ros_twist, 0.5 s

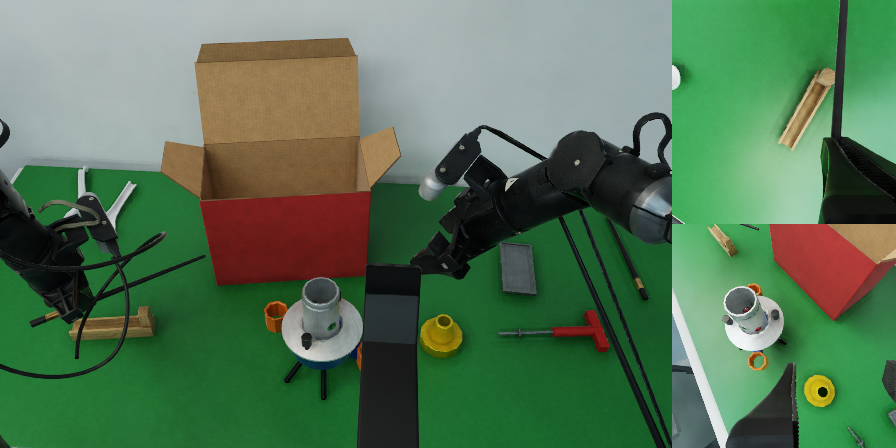R 323 -87 212, 31 54 -79, 87 -50 0, 72. L 294 362 114, 20 -15 -97, -83 -56 -9, 6. Camera -196 11 752, 71 3 -70, 5 -100 0

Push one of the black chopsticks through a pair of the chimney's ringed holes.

right_twist: {linear: {x: 0.000, y: 0.000, z: 0.000}, angular: {x: 0.00, y: 0.00, z: 0.00}}
right_gripper: {position: 0.073}
left_twist: {linear: {x: -0.027, y: -0.080, z: -0.002}, angular: {x: 0.02, y: -0.09, z: -0.67}}
left_gripper: {position: 0.000}
